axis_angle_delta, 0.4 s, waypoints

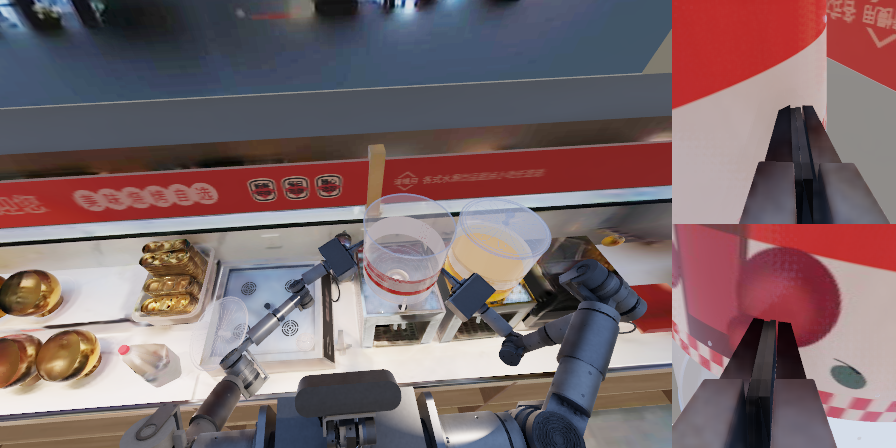R 497 -381 486, 78 59 23, -58 81 -12, 0. L 655 -113 483, 43 -87 23, 89 45 6, 0. Camera -79 12 1380, 69 -2 -73, -6 -100 -3

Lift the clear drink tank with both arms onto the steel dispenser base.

right position: 0.0 0.1 -2.1; rotation: 0.61 0.59 0.53 0.4
left position: -0.4 -0.4 -1.9; rotation: -0.81 0.19 -0.56 0.4
